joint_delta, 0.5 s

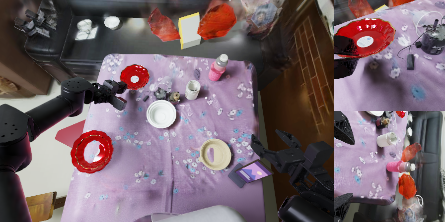R joints 18 -6 -27 -153 19 70 60, 381 -331 244, 79 22 -57, 27 -96 -1, 92. L joints 106 135 68 -60 -3 -9 -12, 620 283 47, 54 -31 -78, -67 39 -63, 2. Camera 208 22 887, 33 3 -94, 9 -100 0

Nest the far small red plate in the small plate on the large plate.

L476474507451499516489498
